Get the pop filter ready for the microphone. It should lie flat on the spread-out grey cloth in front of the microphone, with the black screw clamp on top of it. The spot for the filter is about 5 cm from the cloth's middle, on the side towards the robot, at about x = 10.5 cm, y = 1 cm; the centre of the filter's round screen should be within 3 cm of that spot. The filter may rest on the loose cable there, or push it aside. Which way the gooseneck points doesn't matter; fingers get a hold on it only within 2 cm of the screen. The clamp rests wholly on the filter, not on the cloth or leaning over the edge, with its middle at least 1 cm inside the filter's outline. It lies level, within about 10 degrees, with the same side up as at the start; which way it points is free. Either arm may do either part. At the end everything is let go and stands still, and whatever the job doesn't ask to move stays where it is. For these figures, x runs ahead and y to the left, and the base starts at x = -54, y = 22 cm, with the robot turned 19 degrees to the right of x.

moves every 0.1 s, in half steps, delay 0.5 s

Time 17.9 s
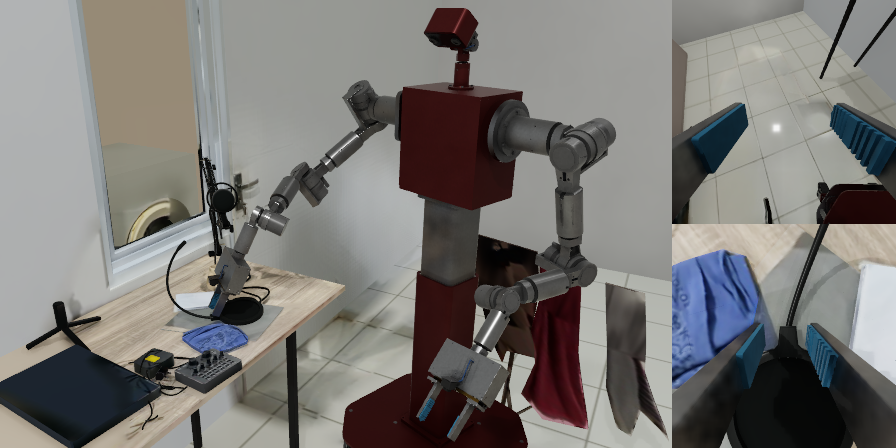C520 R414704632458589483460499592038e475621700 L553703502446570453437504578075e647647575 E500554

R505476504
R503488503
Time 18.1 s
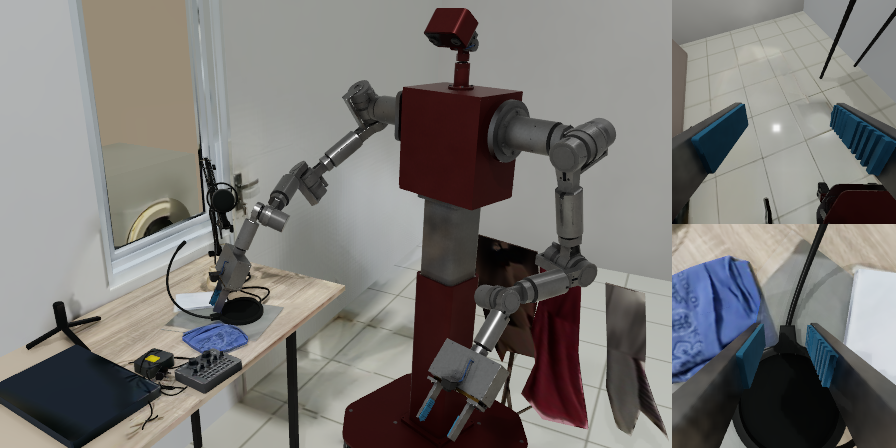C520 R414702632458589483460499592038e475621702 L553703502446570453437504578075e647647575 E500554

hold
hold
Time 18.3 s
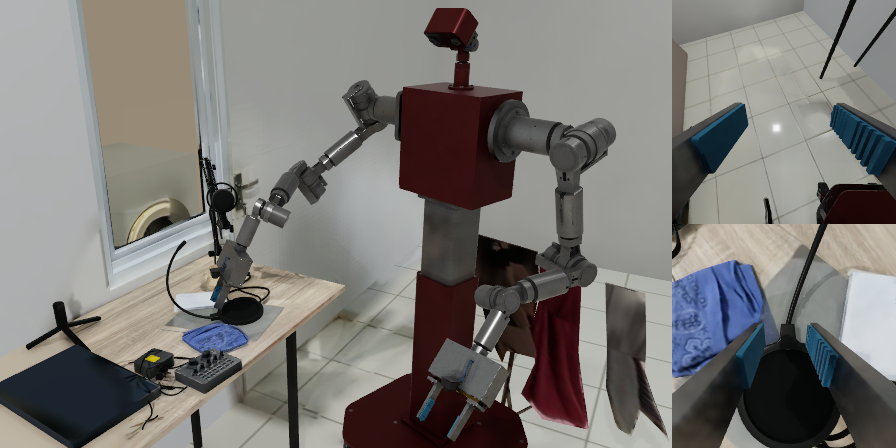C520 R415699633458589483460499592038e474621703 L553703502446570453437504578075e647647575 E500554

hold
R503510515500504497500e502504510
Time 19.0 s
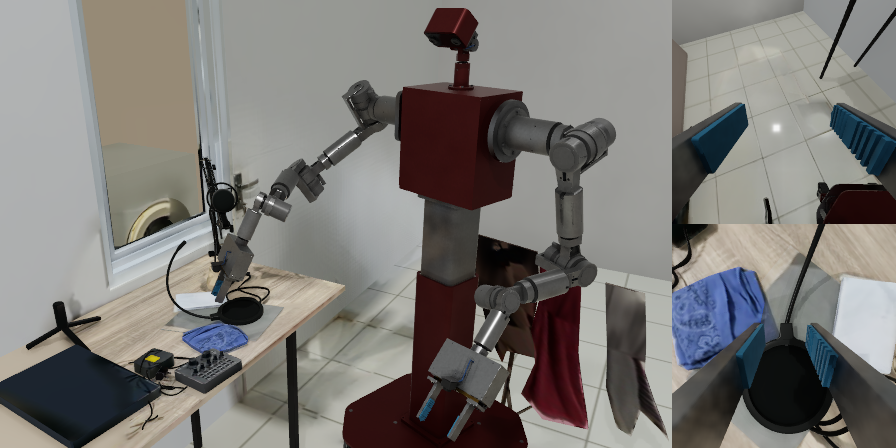C520 R416696633458589483461500592038e473621706 L553703502446570453437504578075e647647575 E500554

R514494713505540504500e548492648
R507474688505534507500e544478628
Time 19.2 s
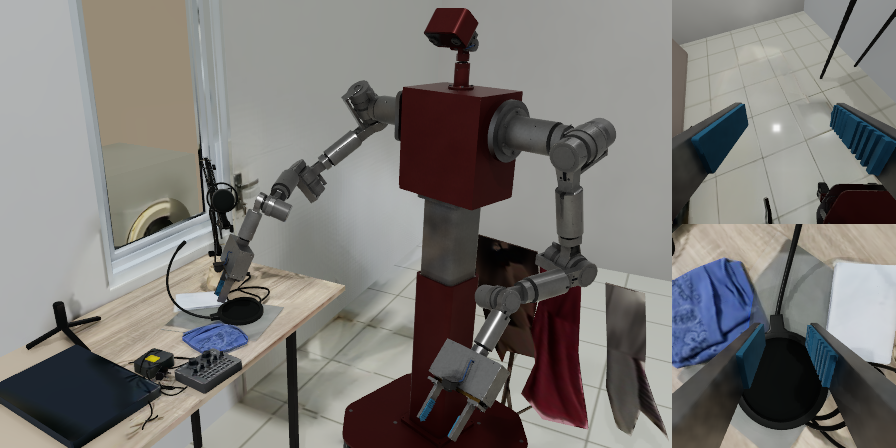C520 R418699641460591485467502594038e474623711 L553703502446570453437504578075e648647575 E500554

R501466645506526508500e532472595
R501474587505516507500e519480555
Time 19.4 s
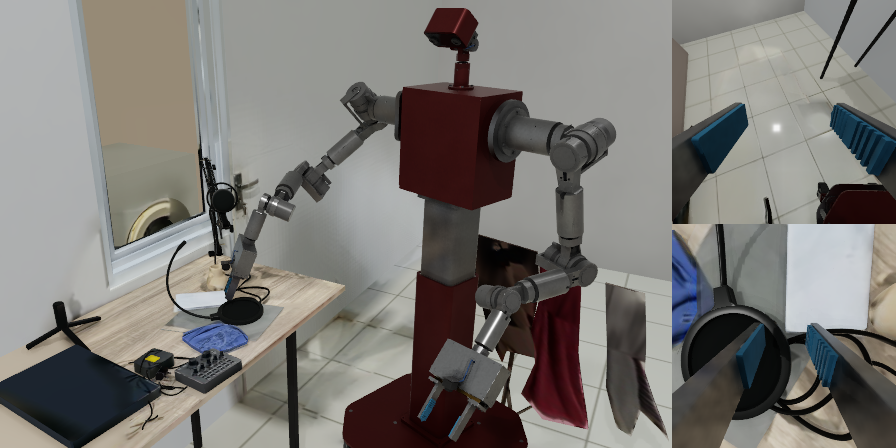C520 R421705659463592490481503598038e477626724 L553703502446570453437504578075e648647575 E500554

R500488534e508492522
R501498506
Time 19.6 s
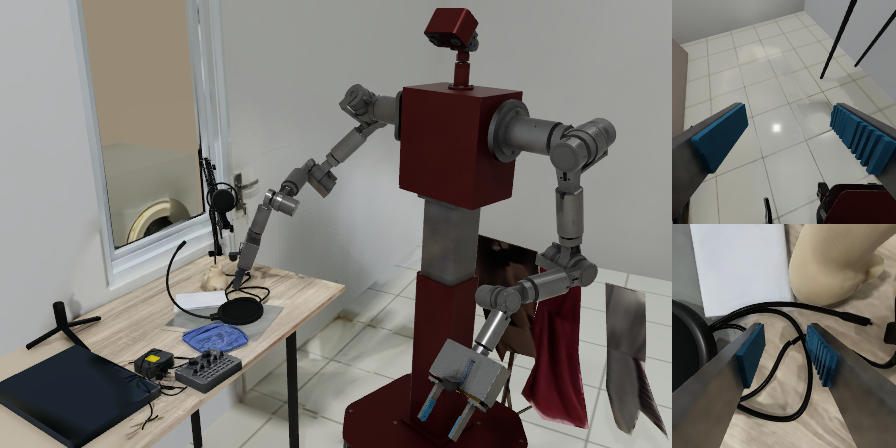C520 R423706682462593497497502600038e481627740 L553703502446570453437504578075e648647575 E500554

hold
hold
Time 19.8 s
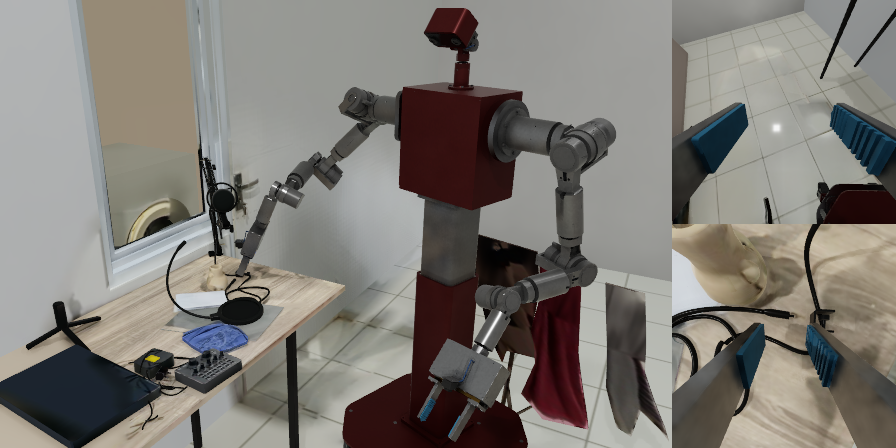C520 R423703701460592504509500600038e486625752 L553703502446570453437504578075e648647575 E500554

hold
R494510501500498500500
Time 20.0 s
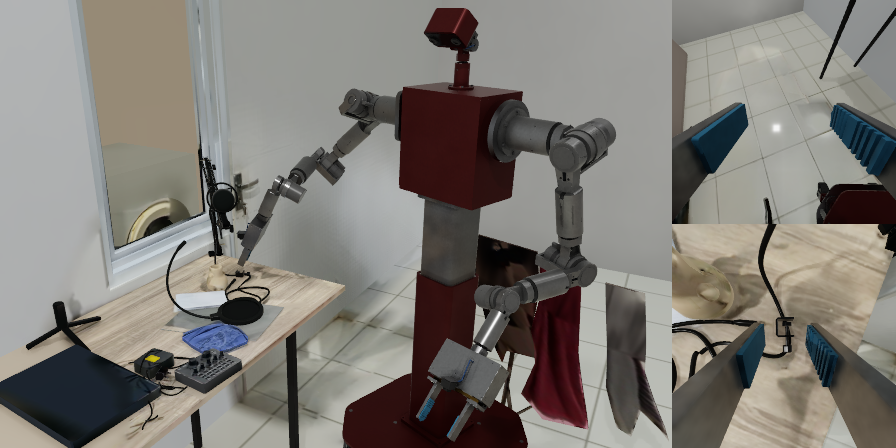C520 R423700708458591507514499599038e488623758 L553703502446570453438504578075e647647575 E500554

R487520500498496499500
R486524498498494499500
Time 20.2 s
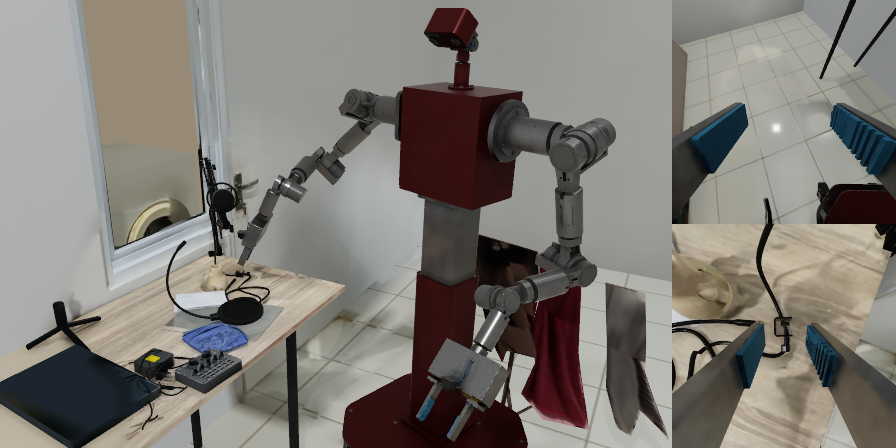C520 R423700709458590507514499599038e488623758 L553703502446570453438504578075e647647575 E500554

R486524498
R490516500500496500500
R496518499
R497524500
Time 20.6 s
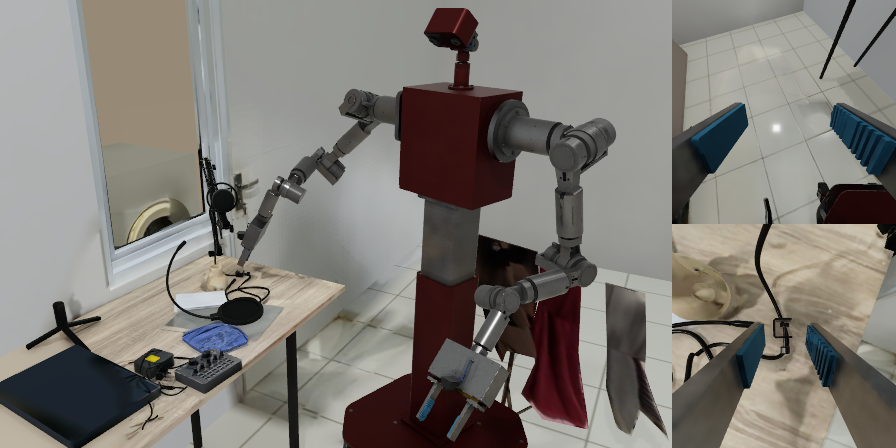C520 R422702709458591507514499599038e488623758 L553703502446570453437504578075e647647575 E500554

R497526497
R498516499
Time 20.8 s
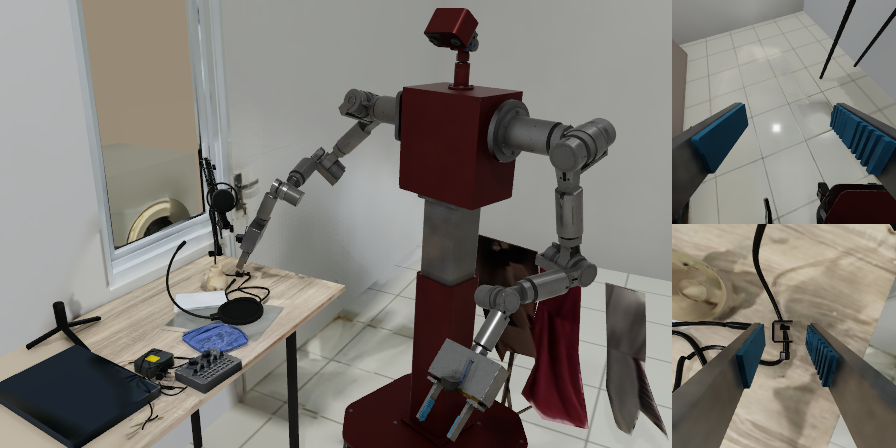C520 R421704709458591506512499599038e488623757 L553703502446570453437504578075e647647575 E500554

R498512499
R500514500
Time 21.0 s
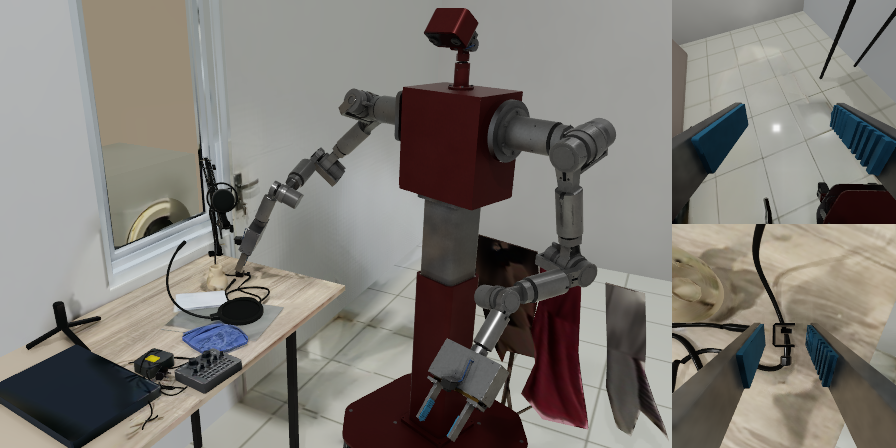C520 R420706709458591505511499599038e488623757 L553703502446570453437504578075e647647575 E500554

R500508500500500500463
R500502500500500500463
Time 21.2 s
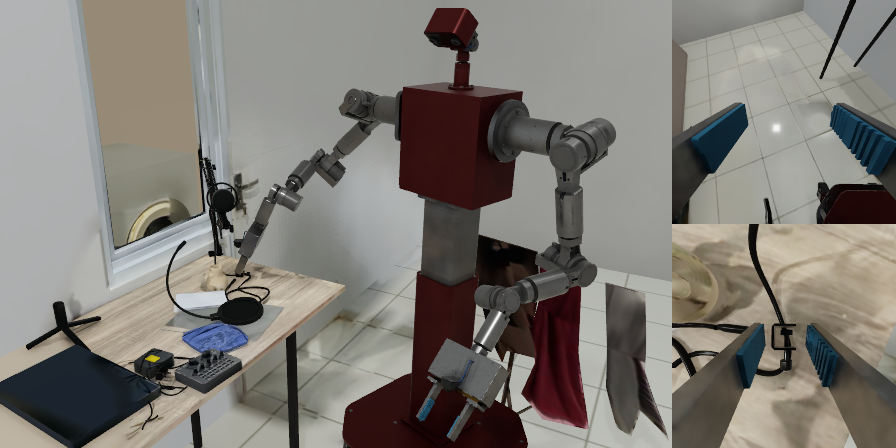C520 R420709709458591505511499599038e488624756 L553703502446570453437504578075e647647575 E500554

R500500500500500500478
R500500500500500500478
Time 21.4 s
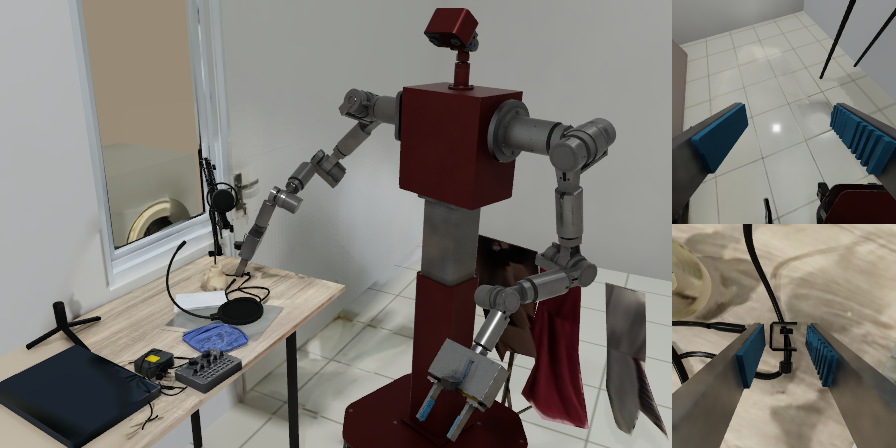C520 R420710709459591505511499599038e488625755 L553703502446570453437504578075e647647575 E500554

R500500500500500500478
R500488500
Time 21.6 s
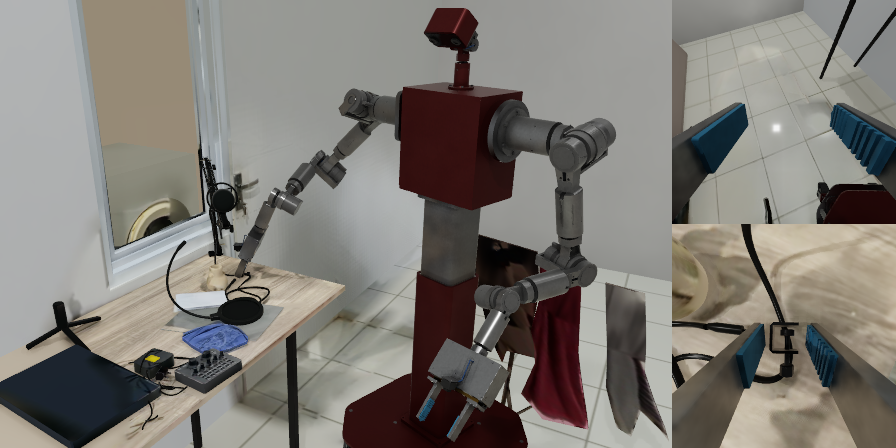C520 R420711709458591505510499599031e488625755 L553703502446570453437504578075e647647575 E500554

R500476500
R500472500
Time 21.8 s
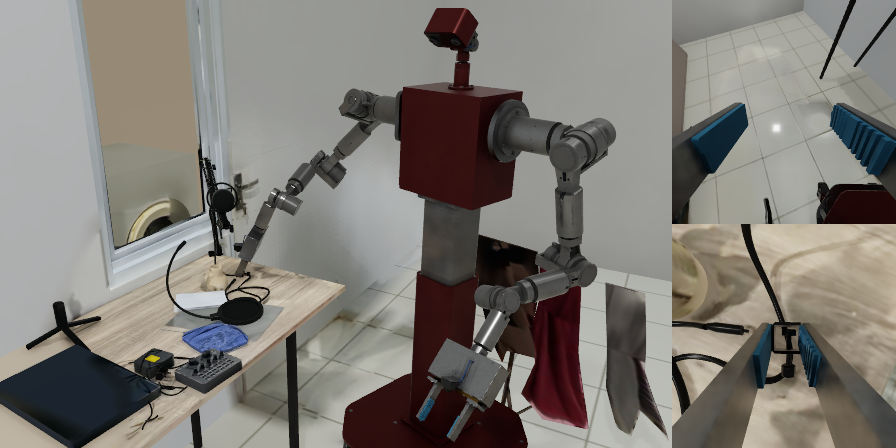C520 R420712709458591505510499599024e488625755 L553703502446570453437504578075e647647575 E500554

R500472500
R499472502
R499472502
R498474499
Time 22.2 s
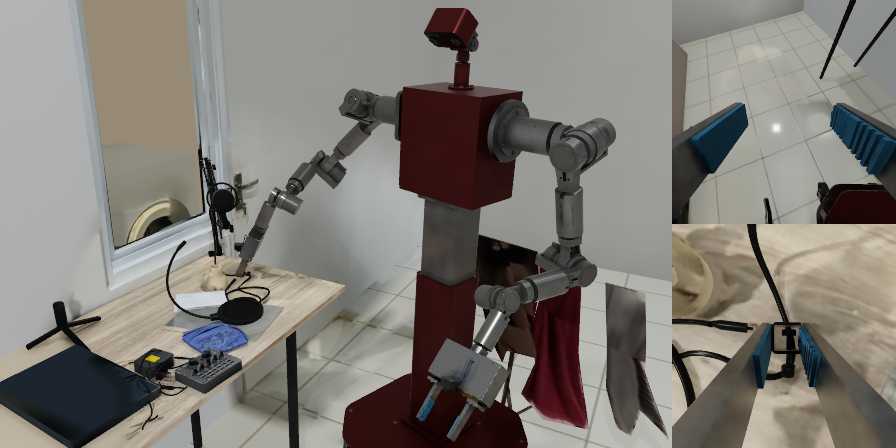C520 R420710708459591505510500599024e488625755 L553703502446570453437504578075e647647575 E500554

R498486499
hold
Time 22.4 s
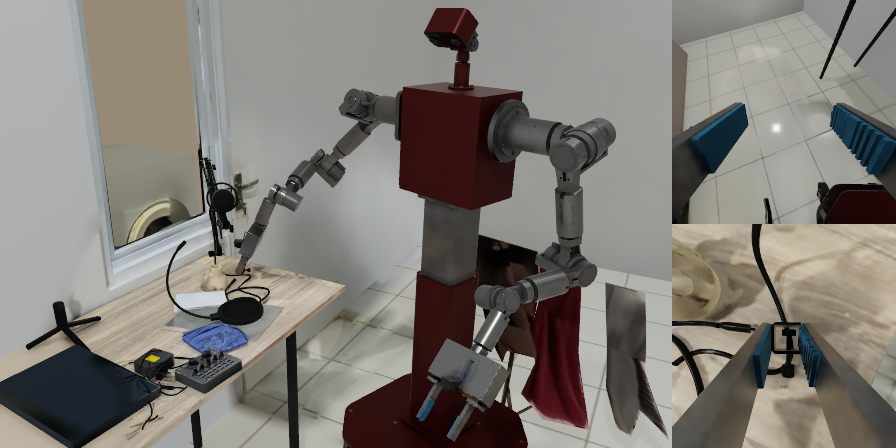C520 R420707708459591505510500599024e488624756 L553703502446570453437504578075e647647575 E500554

hold
hold
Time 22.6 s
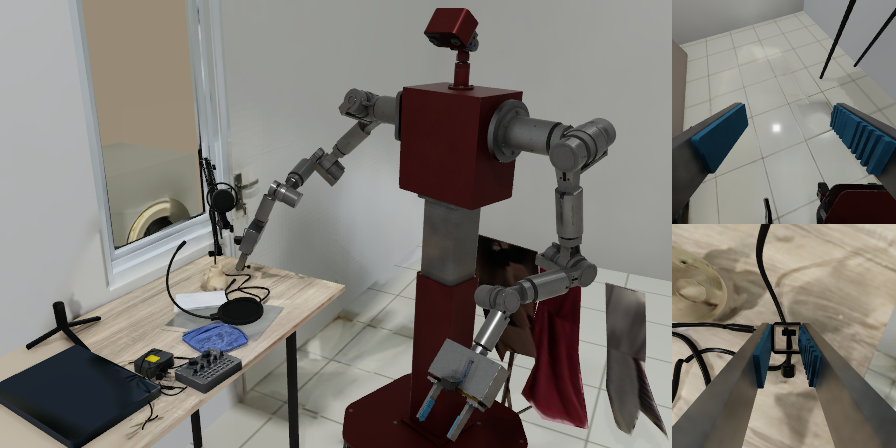C520 R420705708459591505510500599024e487623757 L553703502446570453437504578075e647647575 E500554

R505508473500494497490e496508483
R516522396499476494490e486528439
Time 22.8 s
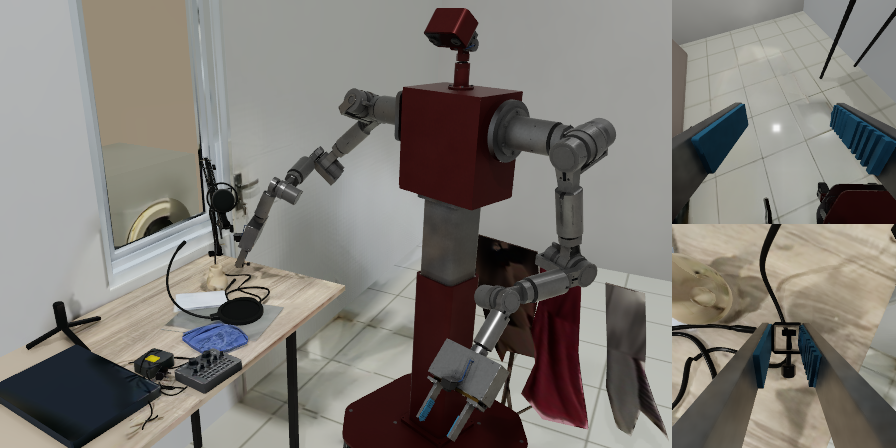C520 R420702708459591505510500599024e487622757 L553703502446570453437504578075e647647575 E500554

R532524305497454495490e475540389
R540504242495440496490e469534352
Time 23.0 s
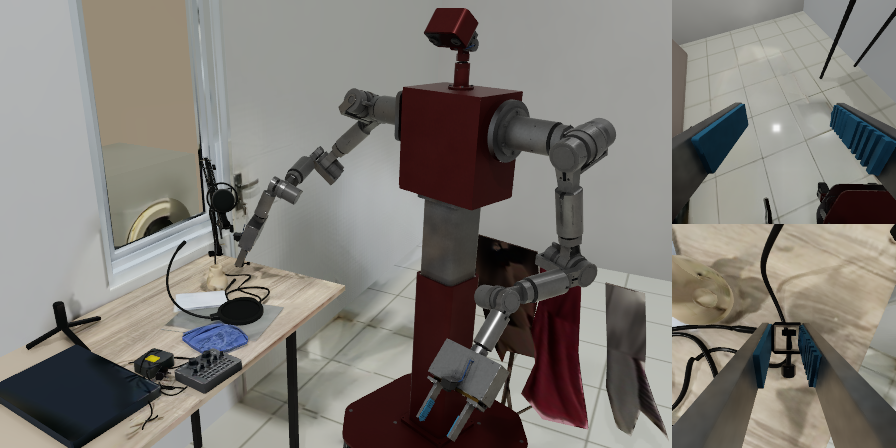C520 R420702708459591505510500599024e487622757 L553703502446570453437504578075e647647575 E500554

R543476232496436502490e469518337
R539456268498442509490e477500356
R527462351501462508490e487492406
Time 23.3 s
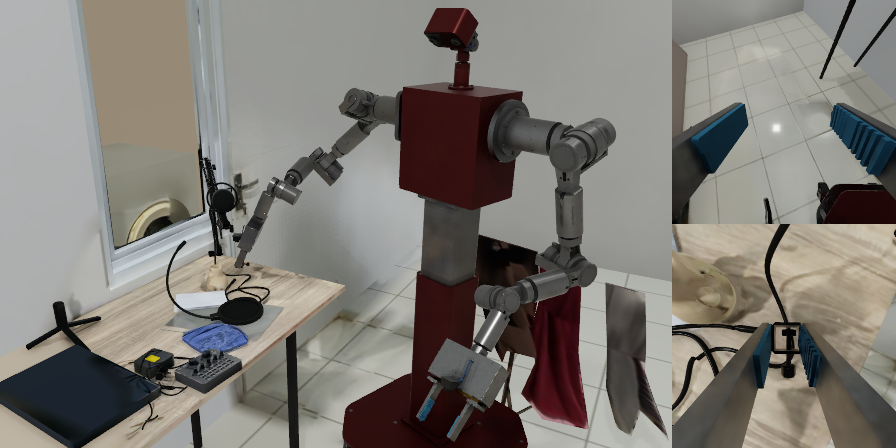C520 R420703704460591504506499600024e486624754 L553703502446570453438504578075e647647575 E500554

R512482439500484503490e495494459
R501496490
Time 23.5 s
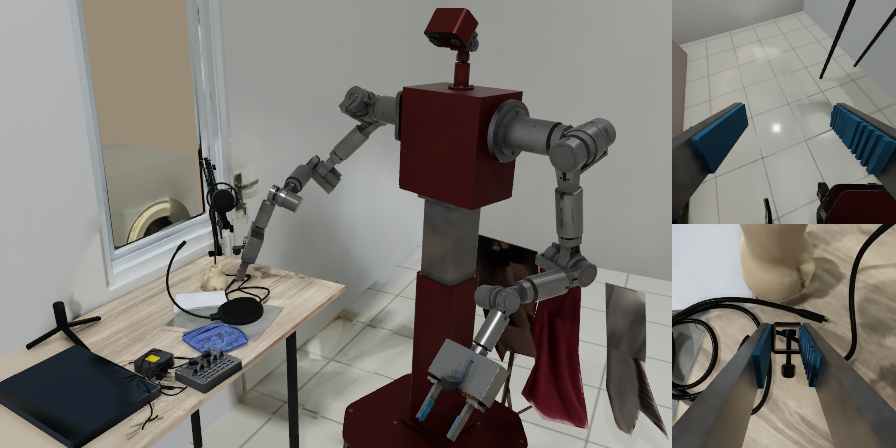C520 R424706681462592495486500599024e483628741 L553703502446570453438504578075e647647575 E500554

hold
hold
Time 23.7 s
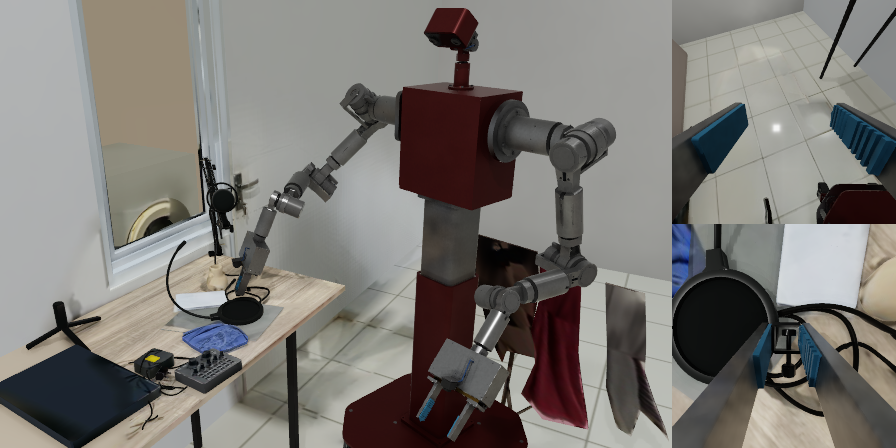C520 R429703653463592485463500593024e480629725 L553703502446570453437504578075e647647575 E500554

hold
hold
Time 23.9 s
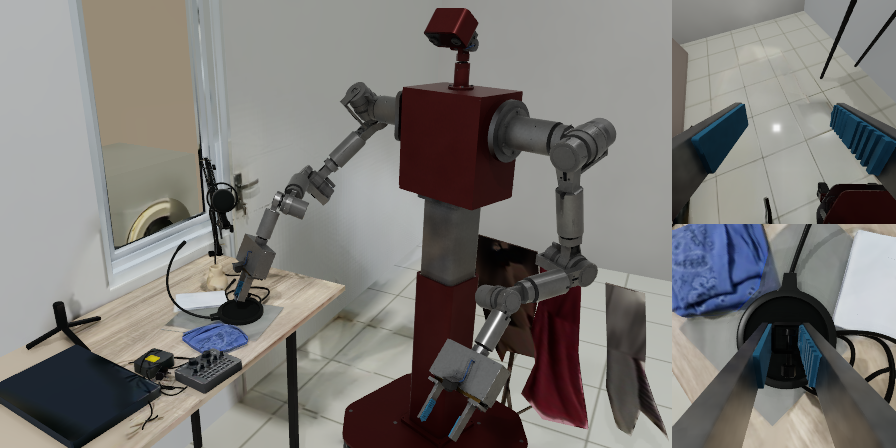C520 R431699639463591480453500588024e478628716 L554703502446570453437504578075e648647575 E500554

R501512498
R501524498
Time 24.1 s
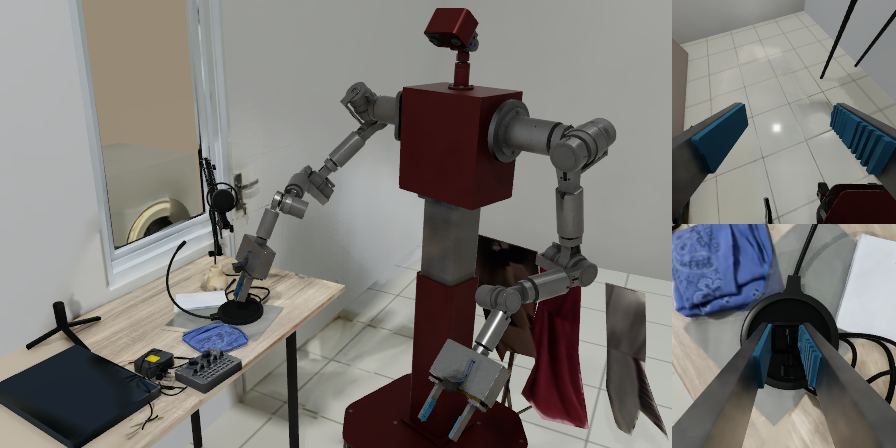C520 R431699639463591480452499588024e478628715 L554703502446570453437504578075e648647575 E500554

R500528500
R501526498
R503516500
R500512500
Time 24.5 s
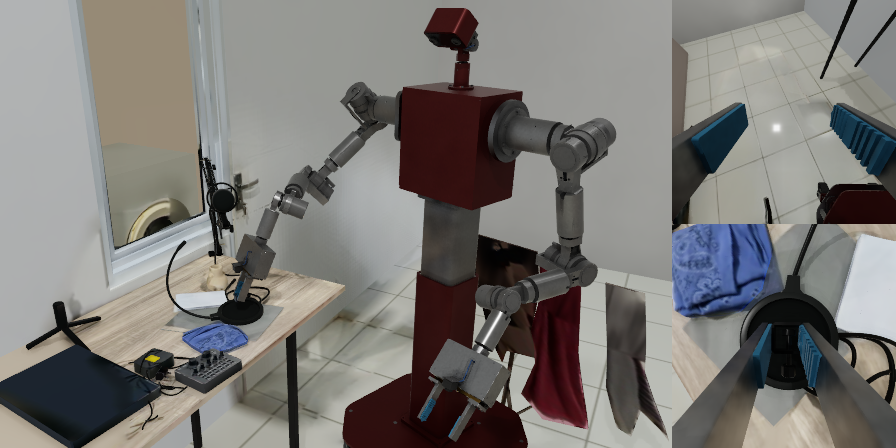C520 R431699639463591480452499588024e478628715 L553703502446570453437504578075e648647575 E500554

R500512500
R500508500500500500518
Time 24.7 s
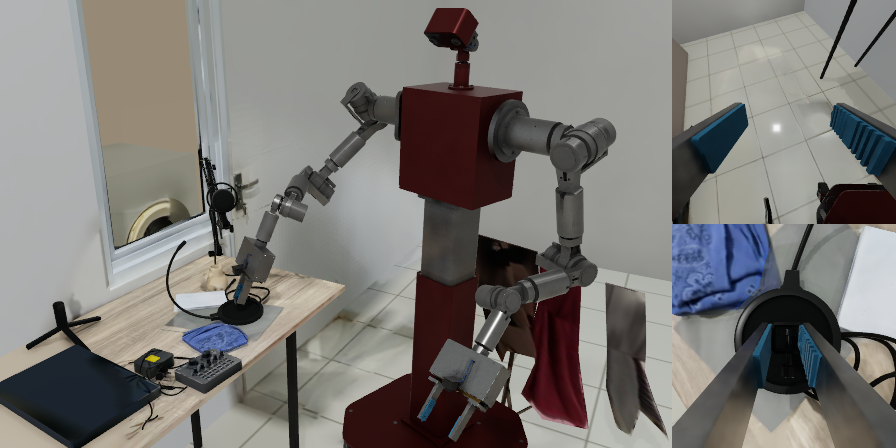C520 R430702640463591481452499588024e479629715 L553703502446570453437504578075e648647575 E500554

R500502500500500500518
R500500500500500500510
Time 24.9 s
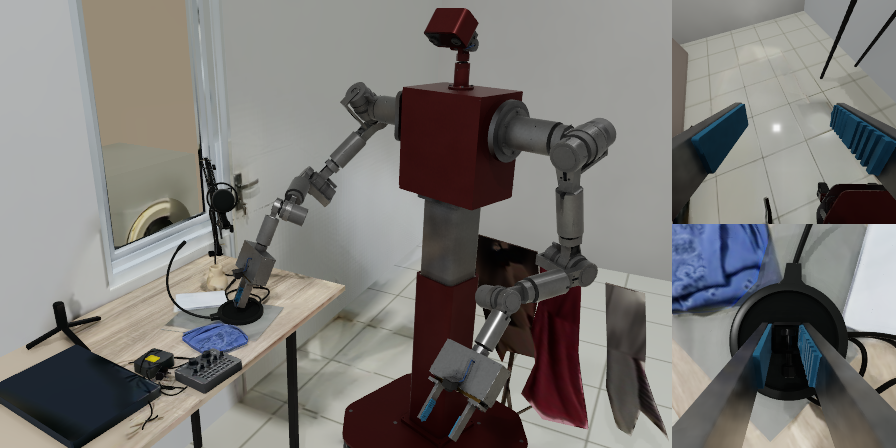C520 R431704640463591481452499588024e480629715 L553703502446570453437504578075e648647575 E500554

hold
hold
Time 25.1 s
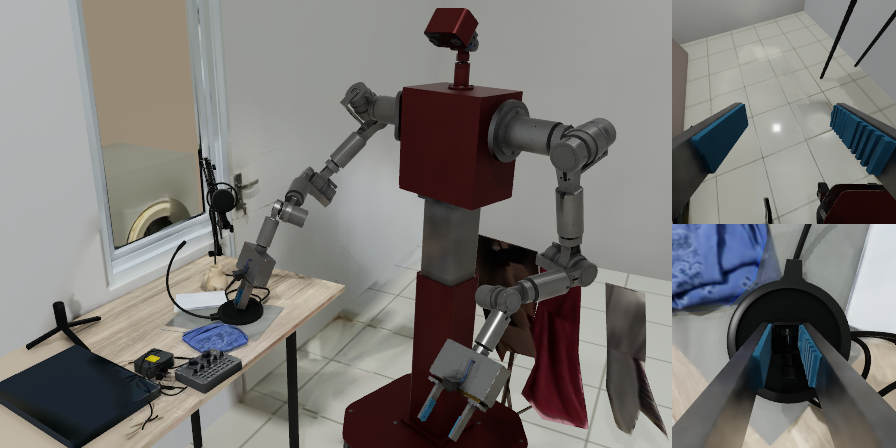C520 R431706640463591481452499588024e480630715 L553703502446570453437504578075e648647575 E500554

hold
R500488500
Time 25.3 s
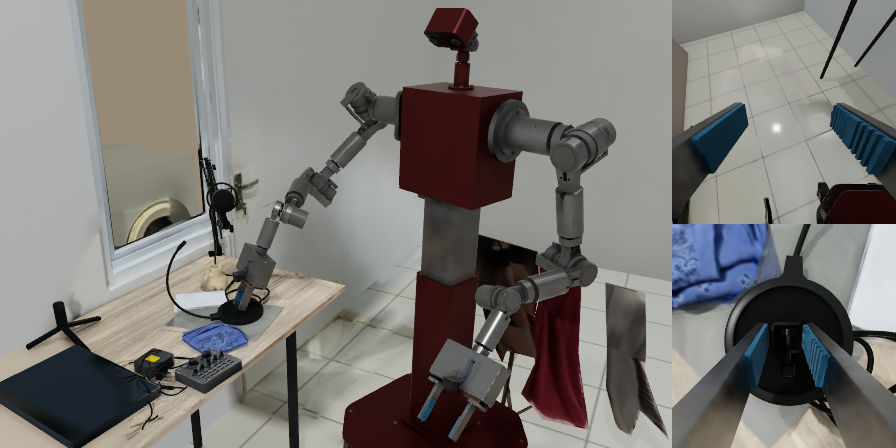C520 R431706640463591481452499588036e480630715 L553703502446570453437504578075e648647575 E500554

R500476500
R500472500
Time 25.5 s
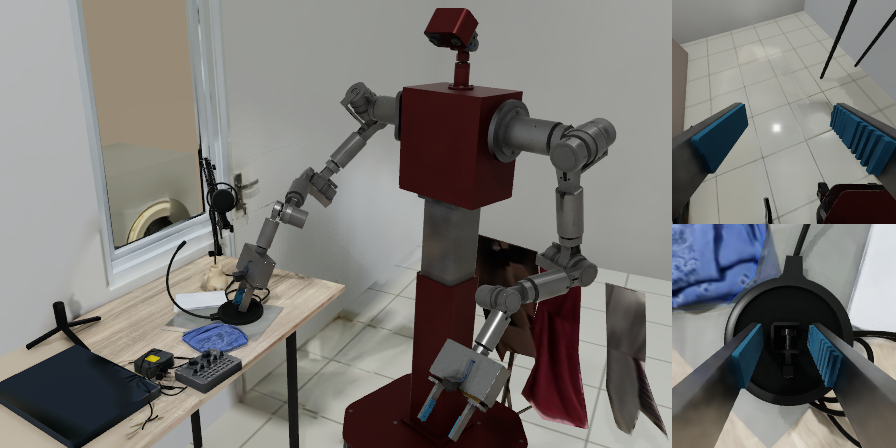C520 R431706640463591481452499588041e480630715 L553703502446570453437504578075e648647575 E500554

R498480499
R505482504
R514480509
R515478510
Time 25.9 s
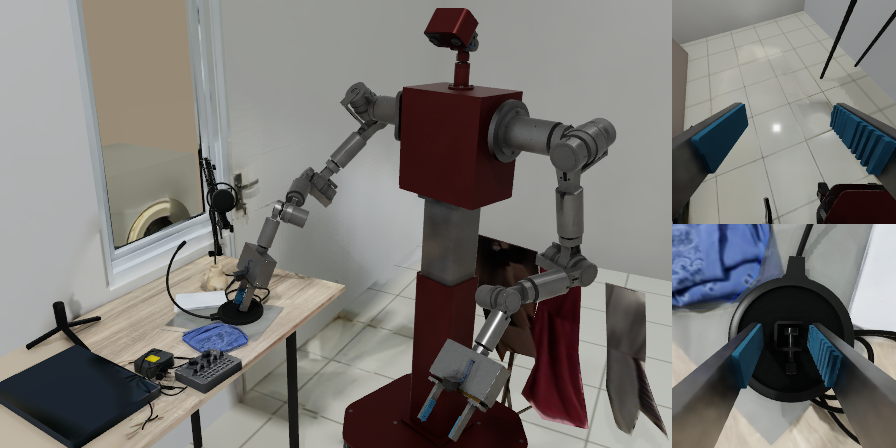C520 R431705639463591481452499588041e480630715 L553703502446570453437504578075e648647575 E500554

R509486508
R503496503
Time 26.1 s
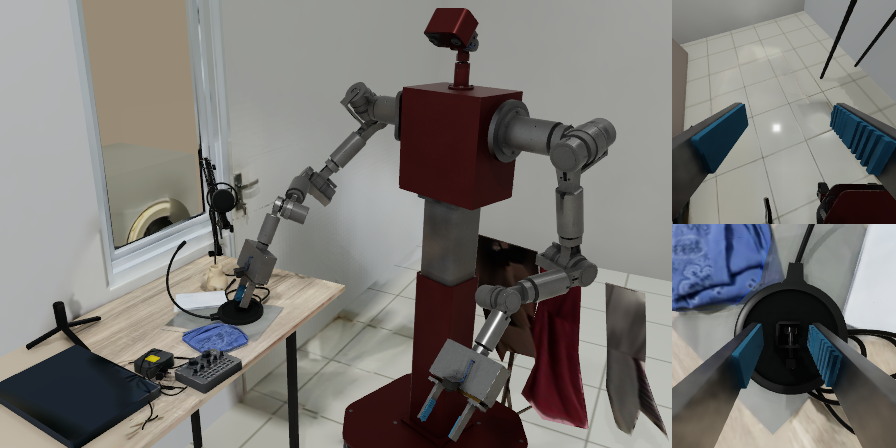C520 R431702639463591481452499588041e479629715 L553703502446570453437504578075e648647575 E500554

hold
hold
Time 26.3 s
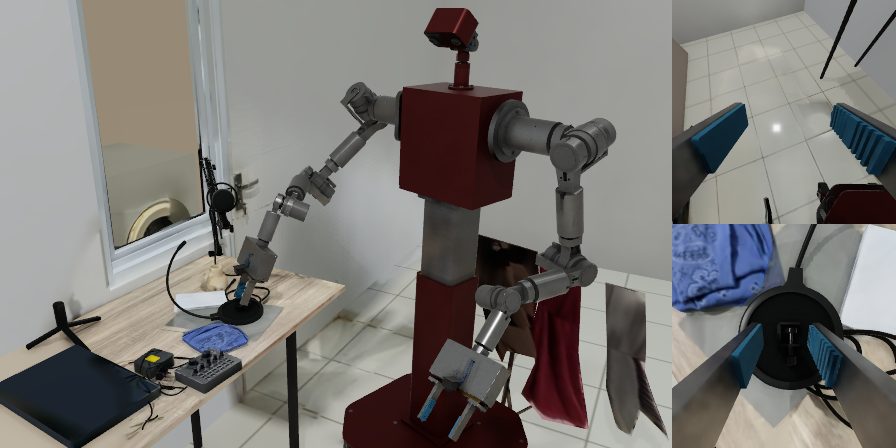C520 R432700639463591480451499587041e479629716 L553703502446570453437504578075e648647575 E500554

hold
R518498497500498500500e513510500
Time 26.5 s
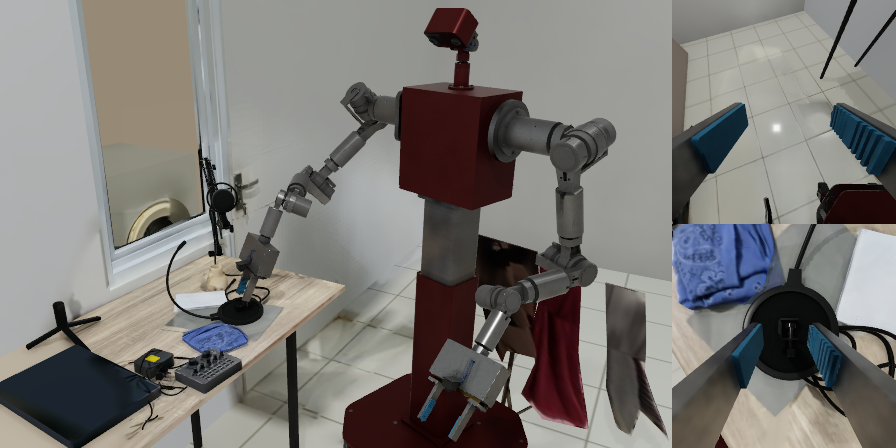C520 R434698640463591480451499587041e479629717 L553703502446570453437504578075e648647575 E500554

R569488493502490501500e541532503
R612472497502486501500e577554507
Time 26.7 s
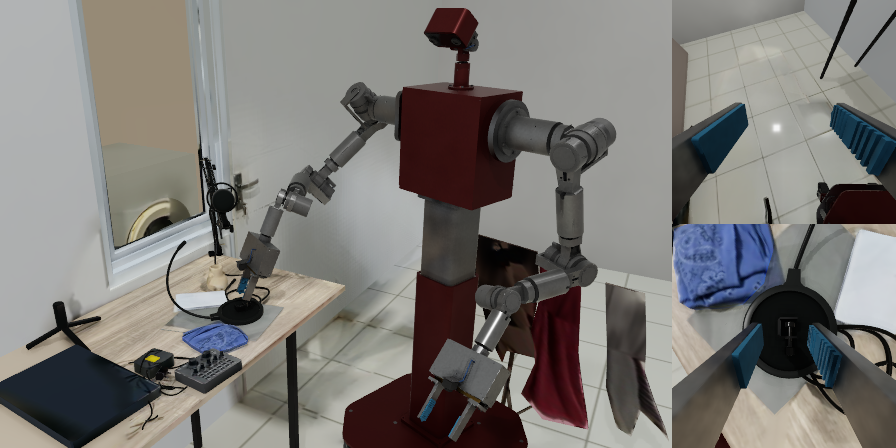C520 R434697640463591480452499587041e479629717 L553703502446570453437504578075e648647575 E500554

R624458520500492500500e605564512
R604450553498504499500e618558518
R575456573500514497500e607544519
R542474559500514497500e572524514
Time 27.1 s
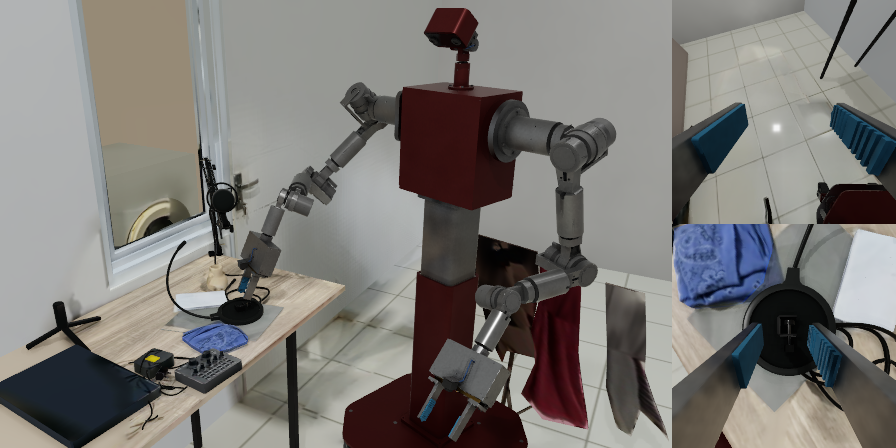C520 R439696640463591480449498586041e483632718 L553703502446570453437504578075e648647575 E500554

R516492524e530508507
R503500505
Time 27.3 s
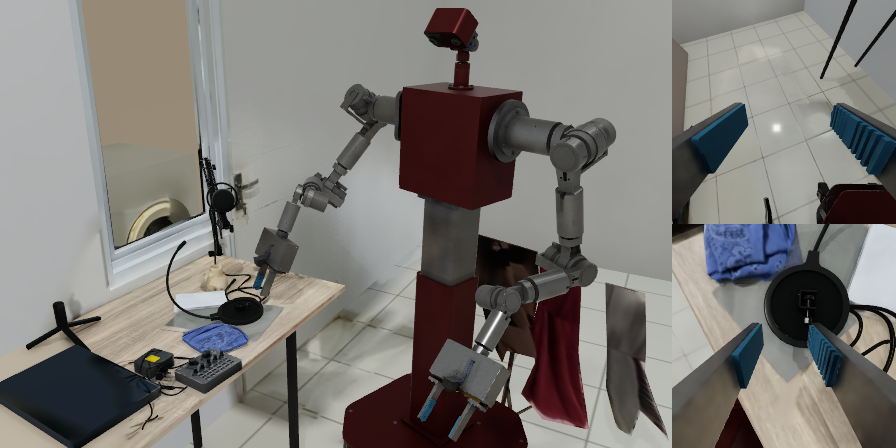C520 R449693641463591479446498584041e490637718 L553703502446570453437504578075e648647575 E500554

hold
hold
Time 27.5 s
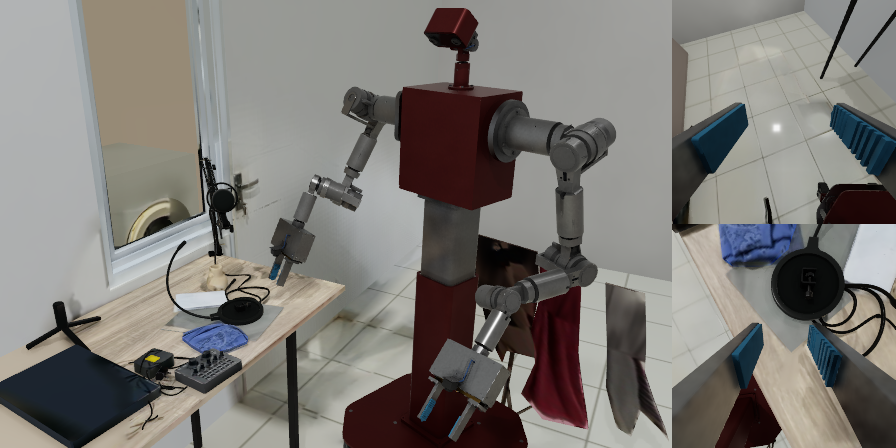C520 R459687647463591479448499586041e501642720 L553703502446570453437504578075e648647575 E500554

hold
hold
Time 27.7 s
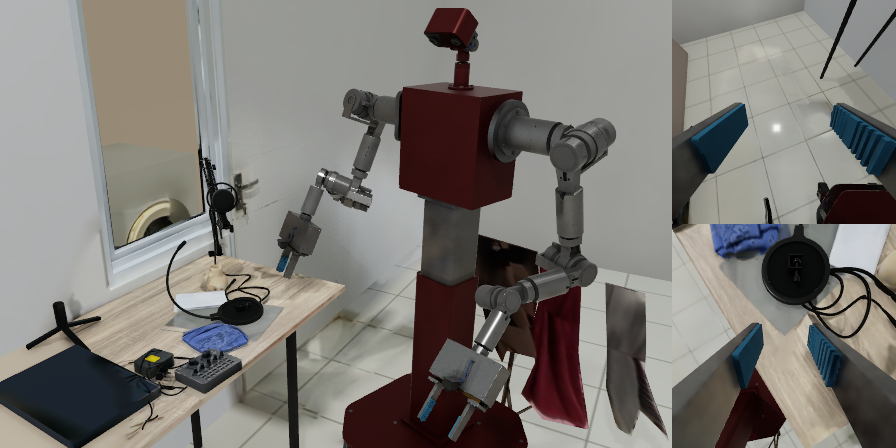C520 R463685652463591481452499588041e508644721 L553703502446570453437504578075e648647575 E500554

hold
hold
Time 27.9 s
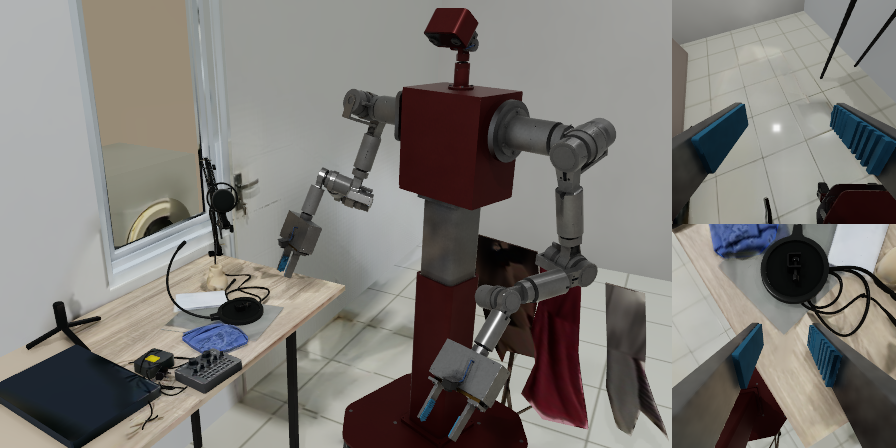C520 R463685652463591481452499588041e508644721 L553703502446570453437504578075e648647575 E500554

hold
hold
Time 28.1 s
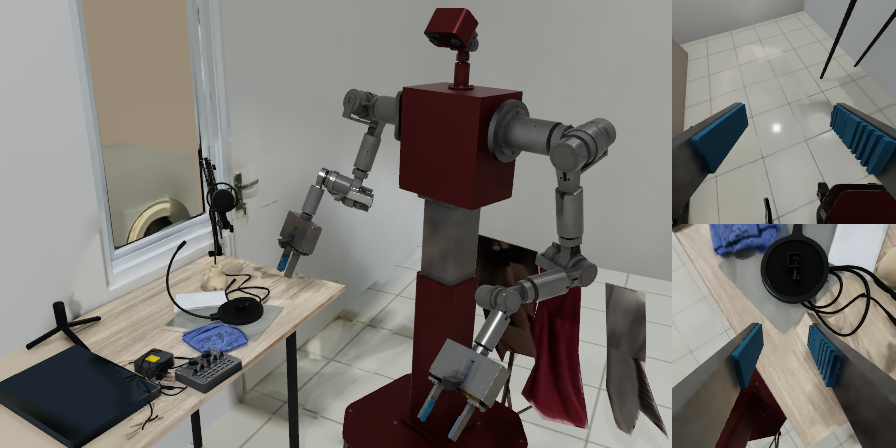C520 R463685652463591481452499588041e509644721 L553703502446570453437504578075e648647575 E500554

hold
hold
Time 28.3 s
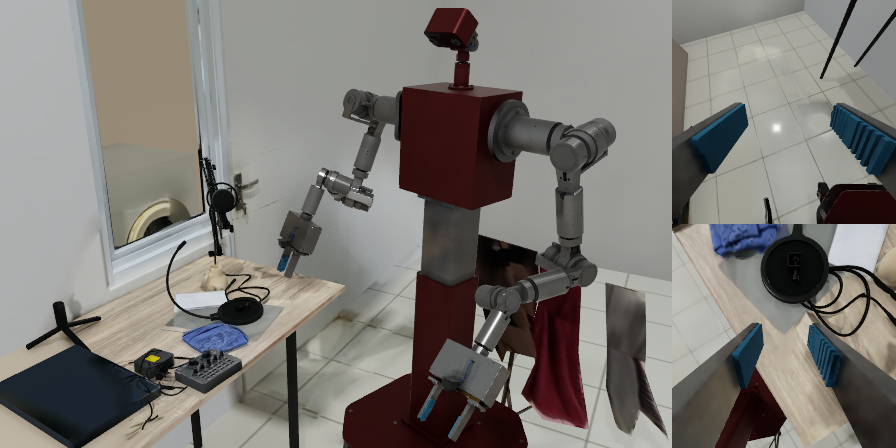C520 R463685652463591481452499588041e509644721 L553703502446570453437504578075e648647575 E500554

hold
hold
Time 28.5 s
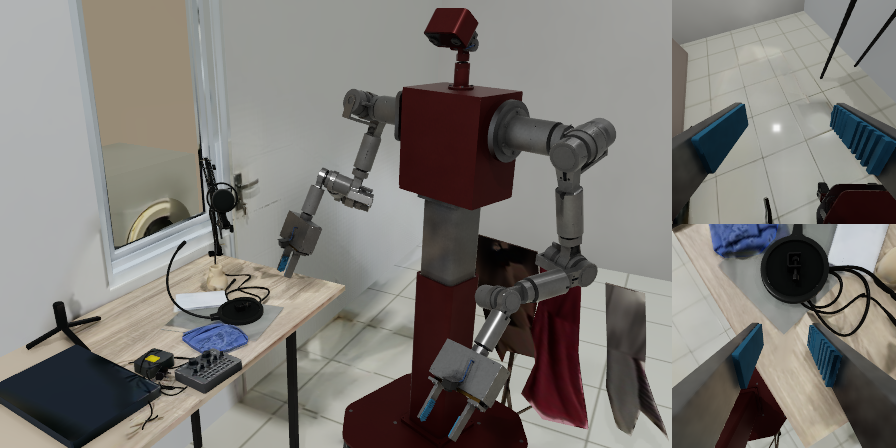C520 R463685652463591481452499588041e509644721 L553703502446570453437504578075e648647575 E500554

hold
hold
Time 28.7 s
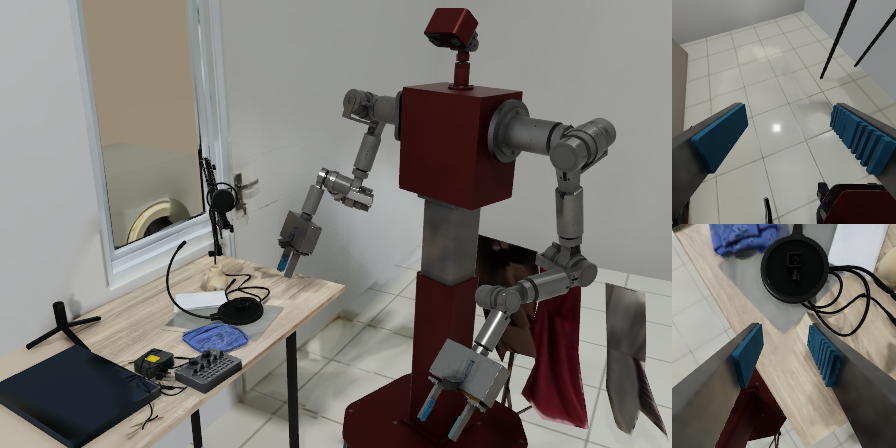C520 R463685652463591481452499588041e509644721 L553703502446570453437504578075e648647575 E500554

done
